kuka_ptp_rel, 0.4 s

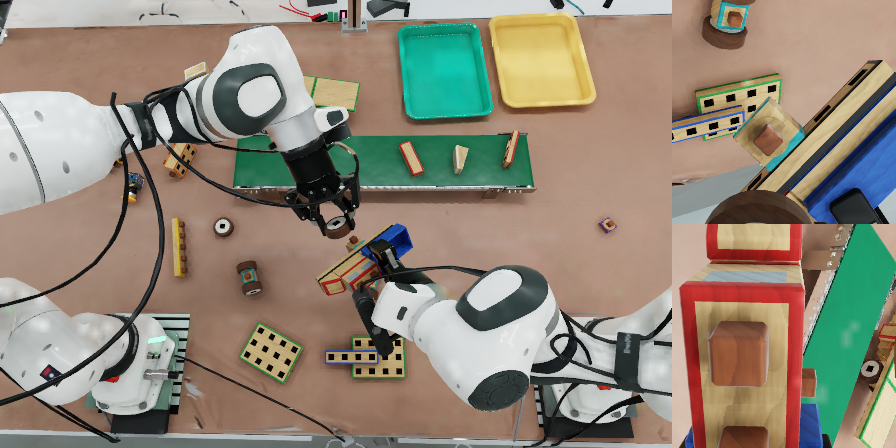R joints 57 -19 24 -150 -60 147 11, 156 -44 280, 61 35 -71, 61 35 71, 53. L joints -35 3 -13 -118 -45 103 -27, 205 31 318, -62 -33 -71, 8 -93 37, 52. Camera -22 4 1024, 31 4 -95, 1 -100 -4

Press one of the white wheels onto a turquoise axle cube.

R: PTP_REL {A1 0.05, A2 -0.04, A3 -0.05, A4 -0.11, A5 -0.09, A6 0.02, A7 0.10}
R: GRIP(12.2)
L: PTP_REL {A1 -0.01, A2 -0.26, A3 0.06, A4 -0.53, A5 -0.54, A6 0.31, A7 0.10}
L: GRIP(12.0)
